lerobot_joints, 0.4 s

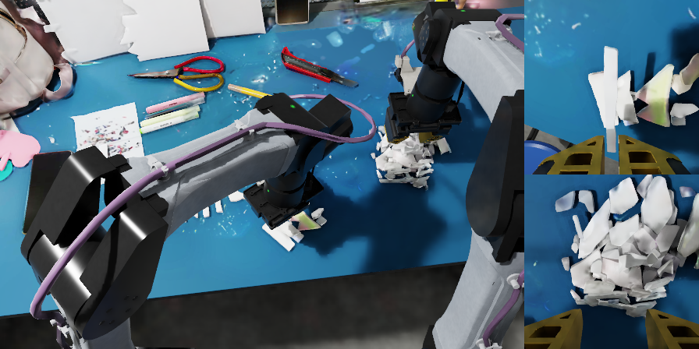R joints -1 118 94 -67 0 -4, 388 -236 77, -2 0 -100, 6 -100 0, 36. L joints -45 110 82 -65 0 -80, 242 -8 77, -4 4 -100, 58 -81 -6, 5. Camera 0 -5 719, 44 4 -90, 2 -100 -3
{"right_j1.pos": -0.7, "right_j2.pos": 118.3, "right_j3.pos": 94.1, "right_j4.pos": -67.0, "right_j5.pos": 0.0, "right_j6.pos": -4.1, "right_grip.pos": 39, "left_j1.pos": -44.7, "left_j2.pos": 110.0, "left_j3.pos": 81.8, "left_j4.pos": -65.2, "left_j5.pos": -0.3, "left_j6.pos": -80.4, "left_grip.pos": 5}

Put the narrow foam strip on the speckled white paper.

{"right_j1.pos": 4.9, "right_j2.pos": 115.0, "right_j3.pos": 90.2, "right_j4.pos": -66.0, "right_j5.pos": -0.1, "right_j6.pos": 3.5, "right_grip.pos": 30, "left_j1.pos": -32.9, "left_j2.pos": 105.1, "left_j3.pos": 76.4, "left_j4.pos": -62.4, "left_j5.pos": -0.4, "left_j6.pos": -63.7, "left_grip.pos": 0}
